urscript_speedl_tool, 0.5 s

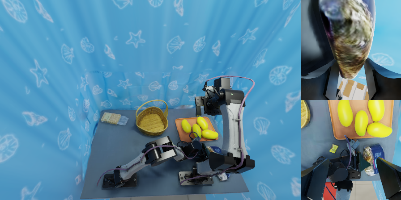R 315 575 400, -1 89 46, 100 -1 4, 87. L 407 856 233, 93 36 6, 36 -93 6, 42. Camera 893, 0 75 66, 100 -1 0

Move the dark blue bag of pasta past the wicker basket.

speedl(in_tool([0.000, 0.000, 0.000, 0.00, 0.00, 0.00]), a=5) # right
rq_move(0) # right
speedl(in_tool([-0.004, 0.002, -0.001, 0.00, -0.01, 0.00]), a=5) # left
rq_move(255) # left
